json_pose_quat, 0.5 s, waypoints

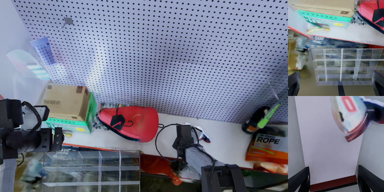R 366 -266 15, 44 -30 -84, -56 -83 0, 68. L 278 276 307, 46 -1 -89, 2 -100 2, 98. Camera 17 -12 886, 60 -5 -80, -3 -100 4
{"right": {"position": [0.366, -0.266, 0.015], "rotation": [0.083, 0.918, -0.282, 0.267], "gripper": 0.068}, "left": {"position": [0.278, 0.276, 0.307], "rotation": [0.008, 0.972, 0.012, 0.236], "gripper": 0.098}}

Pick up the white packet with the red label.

{"right": {"position": [0.363, -0.269, 0.052], "rotation": [0.103, 0.916, -0.261, 0.287], "gripper": 0.063}}
